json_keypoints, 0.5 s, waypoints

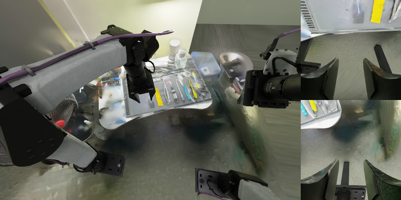R 268 -269 183, 48 1 -88, 4 -100 1, 45. L 266 90 125, 5 -4 -100, 33 -94 5, 46. Camera 54 -2 564, 42 13 -90, 15 -99 -8
{"right": {"points": [210.4, -270.1, 288.3, 267.0, -236.4, 182.8, 269.4, -301.4, 183.4]}, "left": {"points": [259.6, 93.8, 245.3, 276.4, 58.7, 127.1, 255.0, 120.6, 123.9]}}

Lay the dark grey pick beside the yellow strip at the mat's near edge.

{"right": {"points": [210.6, -269.8, 288.1, 267.1, -236.4, 182.6, 269.3, -301.2, 183.2]}, "left": {"points": [251.6, 100.5, 256.4, 267.6, 66.2, 138.0, 246.3, 127.0, 135.1]}}
